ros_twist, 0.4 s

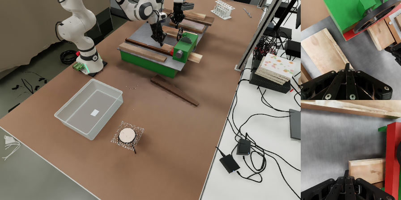R 400 -177 129, 34 1 -94, 94 1 34, 0. L 441 -12 197, 8 -17 -98, -49 -86 11, 0. Camera 862 -1145 868, -30 52 -80, 87 49 -1

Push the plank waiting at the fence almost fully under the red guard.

right_twist: {linear: {x: 0.080, y: 0.001, z: 0.001}, angular: {x: 0.00, y: 0.01, z: 0.00}}
right_gripper: {position: 0.000}
left_twist: {linear: {x: 0.057, y: 0.044, z: 0.003}, angular: {x: 0.04, y: -0.07, z: -0.69}}
left_gripper: {position: 0.000}
